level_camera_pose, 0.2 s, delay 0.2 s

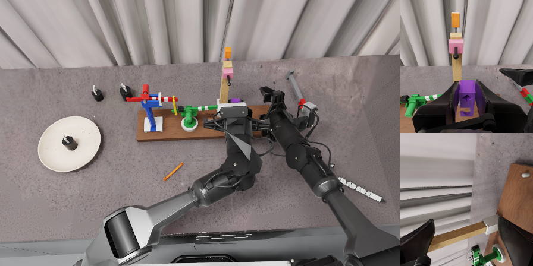R 183 685 438, -23 38 89, 7 92 -37, 90. L 91 630 397, 4 34 94, 100 -3 -3, 22. Camera 852, 0 89 45, 100 0 0
R546671360477538589507592463090 L523657349504534594600497497022

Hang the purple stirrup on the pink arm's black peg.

R550666362482530594515595473090 L518652350498529596600499503000
